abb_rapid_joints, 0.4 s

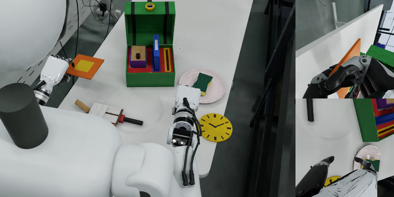R joints 3 -18 6 -126 69 18 32, 430 -222 104, 47 22 -85, 88 -9 46, 46, tips 10 96 191, 9 169 202, -6 116 148, -24 121 145, -43 126 152. L joints -9 21 -20 -91 -72 11 22, 520 193 91, 72 -43 -54, 54 -13 83, 8, tips 36 113 187, 39 155 194, 43 120 148, 60 122 142, 74 130 132. Camera -249 -266 938, 62 13 -77, 21 -98 0
T_ROB_R: MoveAbsJ [2.5,-17.6,5.7,-126.1,69.3,18.2,31.9], vmax, fine, tool0;
T_ROB_R: g_MoveTo 46.2;
T_ROB_R: Set_thumb [10.1,95.5,190.7];
T_ROB_R: Set_index [8.7,169.3,201.8];
T_ROB_R: Set_middle [-6.4,116.2,148.2];
T_ROB_R: Set_ring [-23.9,120.9,145.1];
T_ROB_R: Set_little [-42.5,125.7,151.5];
T_ROB_L: MoveAbsJ [-9.2,21.3,-20.0,-91.3,-71.8,10.9,22.0], vmax, fine, tool0;
T_ROB_L: g_MoveTo 8.1;
T_ROB_L: Set_thumb [36.5,112.6,186.5];
T_ROB_L: Set_index [38.9,154.6,193.6];
T_ROB_L: Set_middle [43.0,120.0,148.4];
T_ROB_L: Set_ring [60.2,121.6,142.1];
T_ROB_L: Set_little [74.4,130.1,131.7];

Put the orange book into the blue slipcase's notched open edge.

T_ROB_R: MoveAbsJ [5.0,-13.5,11.3,-127.4,77.6,18.9,22.8], vmax, fine, tool0;
T_ROB_R: g_MoveTo 42.1;
T_ROB_R: Set_thumb [10.1,95.4,190.7];
T_ROB_R: Set_index [8.8,169.5,201.8];
T_ROB_L: MoveAbsJ [-6.7,15.8,-23.1,-98.1,-77.8,18.5,20.3], vmax, fine, tool0;
T_ROB_L: g_MoveTo 0.0;
T_ROB_L: Set_thumb [36.5,112.4,186.5];
